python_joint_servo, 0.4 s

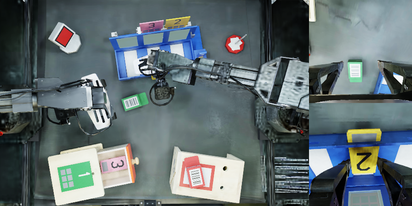R joints -18 28 0 -10 57 -110, 178 -22 29, 17 3 -99, -14 99 1, 44. L joints 6 -1 25 1 64 167, 35 134 103, 0 0 -100, 95 31 0, 63. Camera -1 1 853, 5 -2 -100, 0 -100 2
right.servo_j([-0.315, 0.492, 0.001, -0.178, 0.986, -1.914])
right.gripper.move(0.044)
left.servo_j([0.106, -0.010, 0.438, 0.009, 1.122, 2.919])
left.gripper.move(0.063)

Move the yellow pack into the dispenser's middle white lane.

right.servo_j([-0.291, 0.483, 0.018, -0.173, 0.985, -1.907])
right.gripper.move(0.038)
